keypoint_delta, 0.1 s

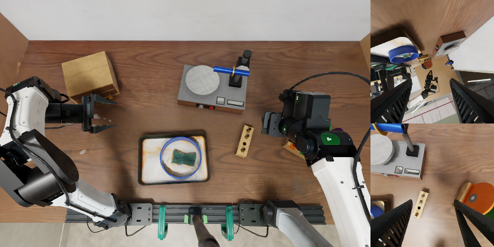R 288 599 228, 4 83 55, 100 -1 -5, 77. L -233 596 243, 84 51 18, 1 -35 94, 69. Camera 786, 0 94 34, 100 0 0

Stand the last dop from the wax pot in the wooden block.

R500487500488496501498497510 L500500500500499504500502496
